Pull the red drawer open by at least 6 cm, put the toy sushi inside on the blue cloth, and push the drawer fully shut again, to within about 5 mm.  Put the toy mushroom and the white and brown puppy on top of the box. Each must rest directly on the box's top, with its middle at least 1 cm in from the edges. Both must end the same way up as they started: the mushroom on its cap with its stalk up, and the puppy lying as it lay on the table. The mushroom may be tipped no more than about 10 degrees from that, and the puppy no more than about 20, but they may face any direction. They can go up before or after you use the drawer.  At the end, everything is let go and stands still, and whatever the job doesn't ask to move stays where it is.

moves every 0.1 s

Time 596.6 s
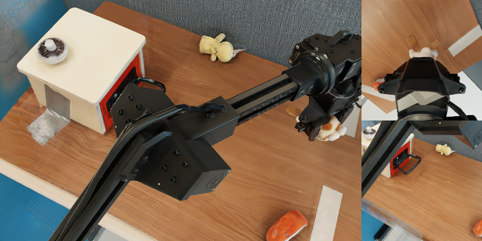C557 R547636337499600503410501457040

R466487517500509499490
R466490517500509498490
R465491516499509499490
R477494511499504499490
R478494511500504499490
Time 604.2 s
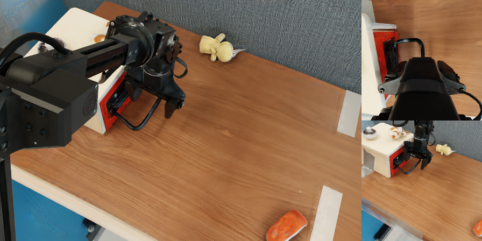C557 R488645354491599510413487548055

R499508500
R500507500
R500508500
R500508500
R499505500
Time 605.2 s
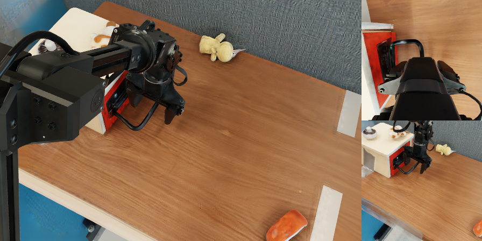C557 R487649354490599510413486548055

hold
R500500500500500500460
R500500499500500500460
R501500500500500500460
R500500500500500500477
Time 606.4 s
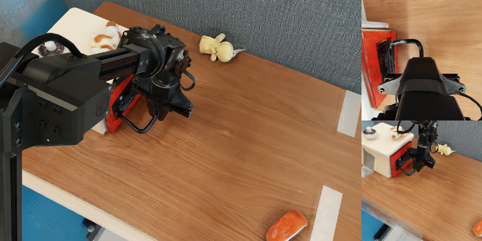C557 R491649351489599511412485546007

R530499484
R527499485
R525499485
R526499485
R522499488
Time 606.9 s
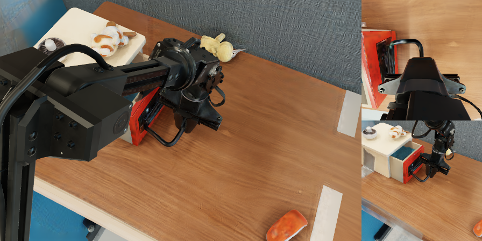C557 R501649346489599511412485546007

R519499490
R517499491
R517499491
R517499492
R516499493
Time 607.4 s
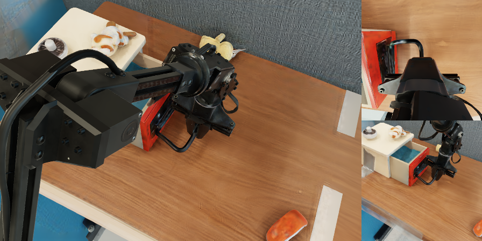C557 R506649344489599511412485546007

R515499493
R515499493
R514499494
R512499495
R510498496
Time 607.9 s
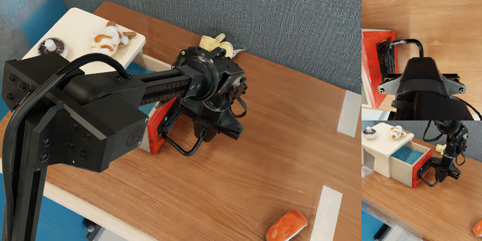C557 R508649342489599510412485546007

R509499496
R509499497
R509499497
R509499497
R507499497
R504499498
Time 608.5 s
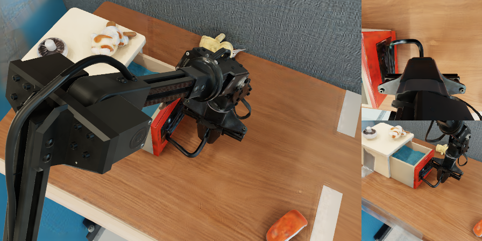C557 R509649341489599510412486546007

R502499499
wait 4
R500500500500500500540
R500498500500500500540
R500482498500497500536
R497466500500496500516
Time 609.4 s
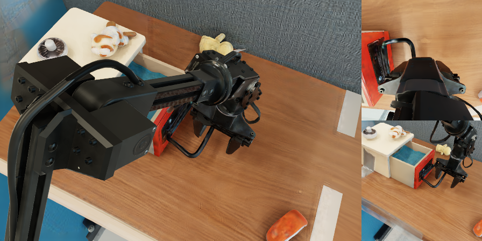C557 R512646339489599509415486550050

R506471489500501499505
R515483479500503497500
R517493471498506498500
R517499469497507499500
R515504469497507499500
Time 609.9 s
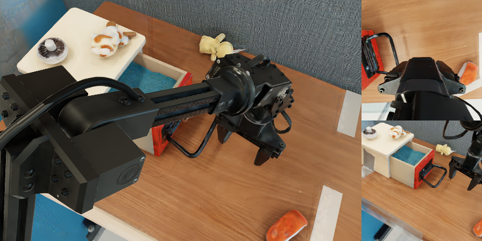C557 R522639329494599509420490560052

R515507469498508499500
R508505480498505499500
R509505480498505499500
R512507477498505499500
R513509476498506499500
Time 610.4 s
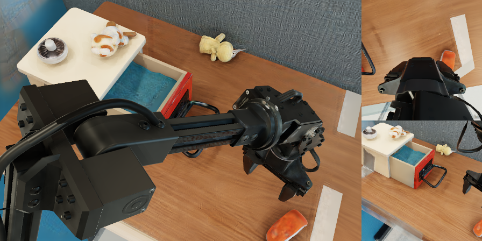C557 R531641317499600507429494570052

R511508479498505499500
R506509485498503500500
R504510489499502500500
R503508491499502500500
R502507492
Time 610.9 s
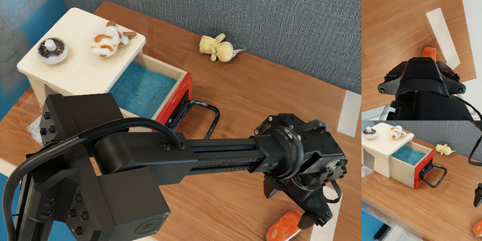C557 R536643309501600506435497576052

R500506495499500500500
R500505496499500500500
R500505496499500500500
R500506496499500501500
R500506496499501501500
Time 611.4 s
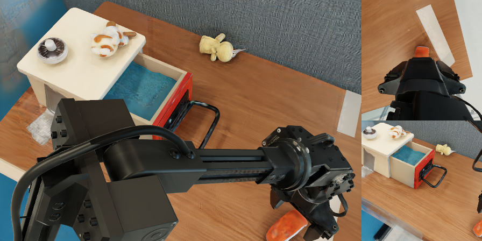C557 R538645306502600505438498578052

R499505499
R498503501
R497502503
R497502503
R497502503
R498501503
R498501502
hold
R498507502
R496513503
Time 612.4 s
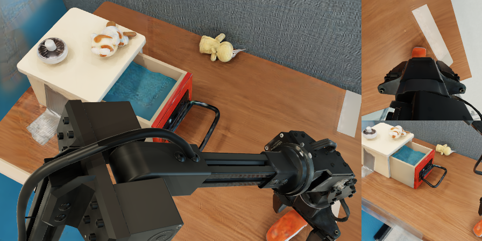C557 R539647305503600505439498579052

R493515502
R494510502
R496508502
R497508502
R496509501
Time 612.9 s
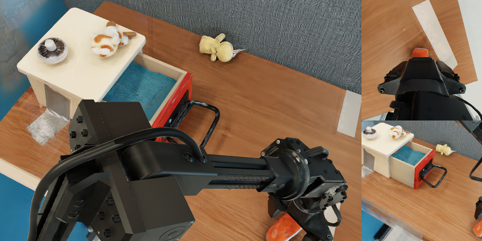C557 R538651305503600504438498579052

R497509501
R497509501
R496509501
R497506501
R497503502
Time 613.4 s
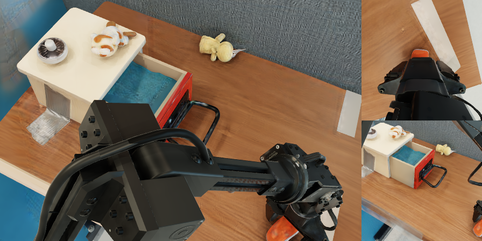C557 R538654305503600504438498579052

R497502502
R498501501
R498501502
R497501501
R498501501
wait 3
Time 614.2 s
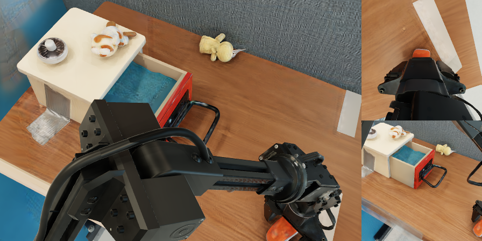C557 R538655305502600504438498579052

R500500500500500500460
R499500500500500500460
R500500500500500500461
R500499500500500499472
R500500500500500500472
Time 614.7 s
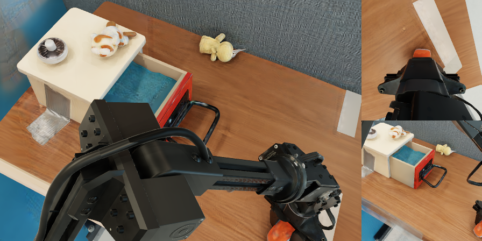C557 R538655305502600504438498579028

R500500501500500500472
R497482503
R495465505
R488454514500503499490
R483448522501507498490
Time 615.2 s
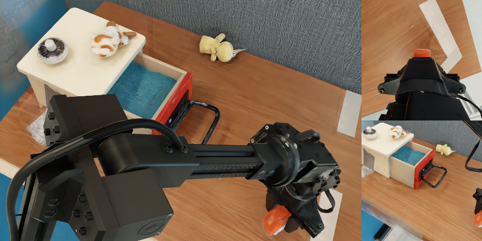C557 R534644308501600504443498582028

R478462526500506498490
R477476526500505498490
R475484525500505500490
R484488515
R484491516500502499490
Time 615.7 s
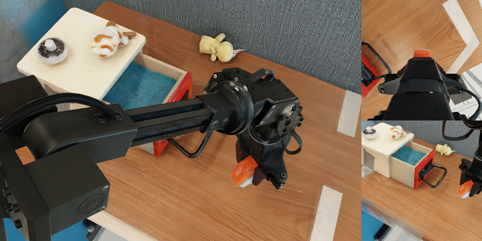C557 R524634319503600504453497588028

R478493521500505500490
R473492526499505500490
R482494518
R482494517500501500490
R479493521500505500490
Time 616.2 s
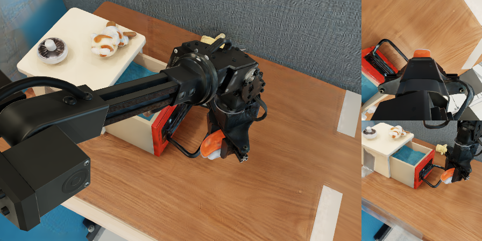C557 R513632329502600504462497593028

R475491524500506500490
R482493519
R483493518500502499490
R480491523500506499490
R476490527500505499490
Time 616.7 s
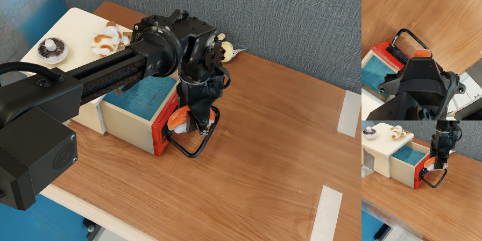C557 R502630338502600503473498596028

R484492520
R484493519501502499490
R480493522500506499490
R477492526500505499490
R482495519
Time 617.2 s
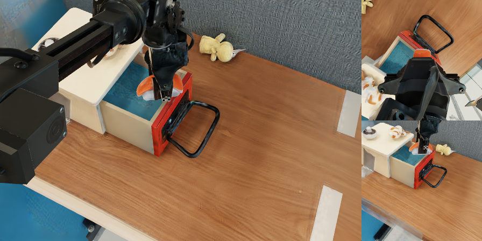C557 R491627349503600504481497598028

R487509515500501499490
R489519514500503499490
R488521515500502500490
R491514511
R497512506
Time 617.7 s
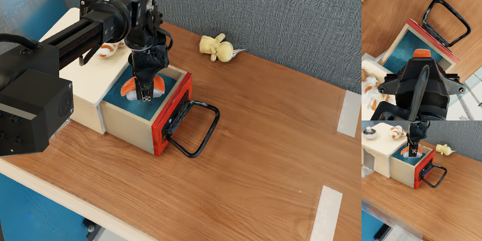C557 R486635353502600502484498599028

R501512503
R501513501
R501511501
R500510500
R500508500
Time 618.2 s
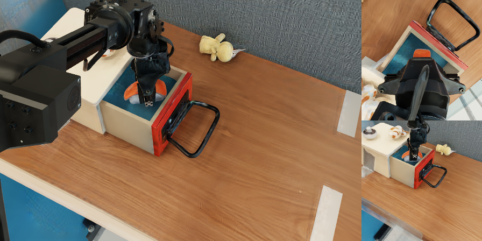C557 R486640355503600504484497599028

R500507500
R500508499
R500508500
R500506500
R500502500
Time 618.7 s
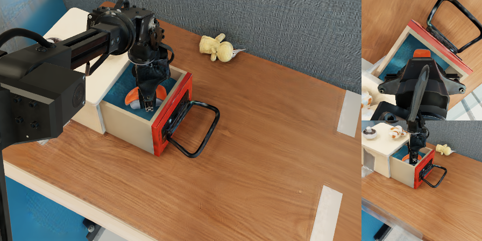C557 R486643355503600504484497599028

hold
hold
hold
hold
R500500500500500500514
R500500500500500500512
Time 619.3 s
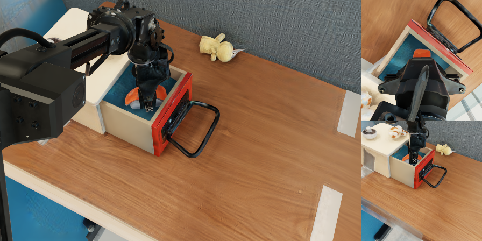C557 R486643355503600503484497599034

R501500500500500500510
hold
hold
hold
R500484500
R500469500
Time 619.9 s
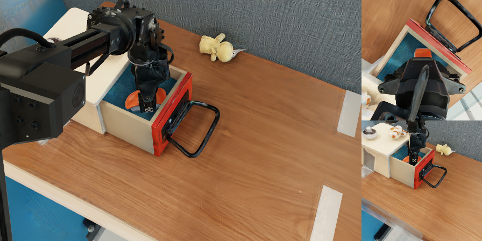C557 R486642354502600501484499599039

R504466499501505503500
R508464501504509505500
R515475495504512508500
R523484491504515509500
R527491488503516510500
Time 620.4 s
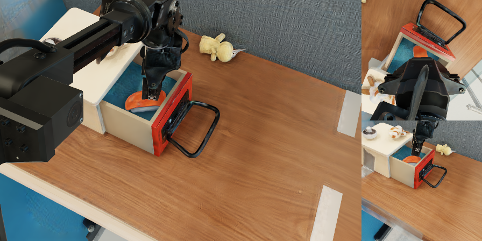C557 R490632351490599505502496600039

R527493488503516510500
R527495487503515510500
R527497487503515510500
R525502489504515510500
R523509489503515511500
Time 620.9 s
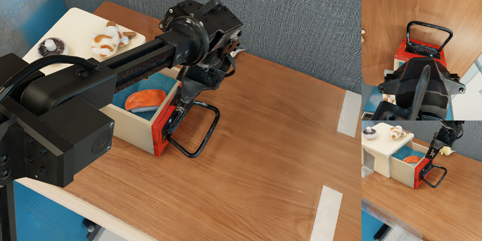C557 R501631347475596515530493595039

R514518493502515511500
R507523496502514511500
R492520505502508506500
R480520511500503502500
R470510517
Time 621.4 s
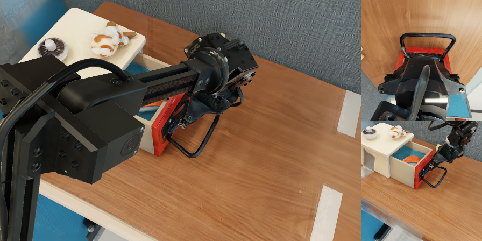C557 R501640347468592523547495588039

R465502520
R472500515501497501500
R469499515501496501500
R469499516500497501500
R471498515500497501500
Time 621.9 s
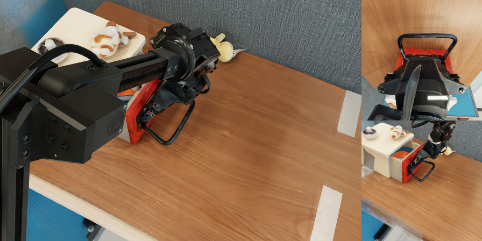C557 R489642353467592521548497588039

R478498512501497501500
R481498510501497501500
R482498509
R483498509
R484498508
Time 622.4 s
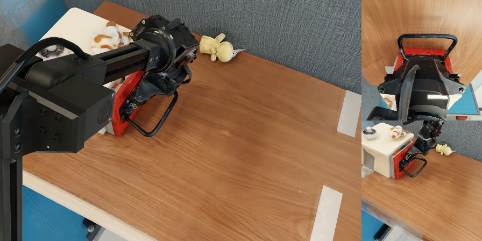C557 R483642357466592521547497588039

R485497507
R486498507
R486498507
R486498507
R488498506
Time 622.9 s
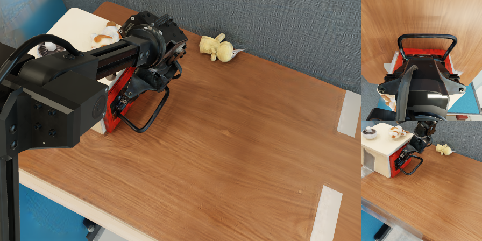C557 R480642358466592521547497588039

R491498504
R493497504
R494497503
R494497503
R494498503
R495498503
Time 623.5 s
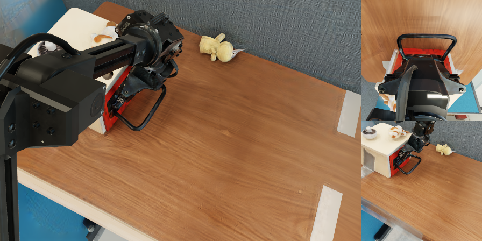C557 R479642359466592521546497589039

R496498501
R498499501
R498500501
R498499501
R509495495500500500517
R519490489500500500517
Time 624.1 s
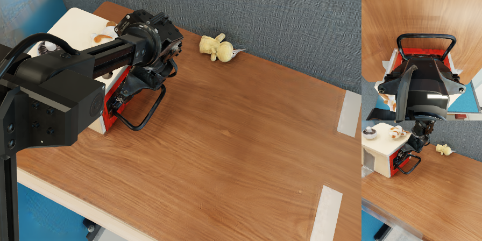C557 R478641358465591520545498589051

R529480484501501500509
R538474481
R539471483501503498500
R537471484500503497500
R525483490500503498500
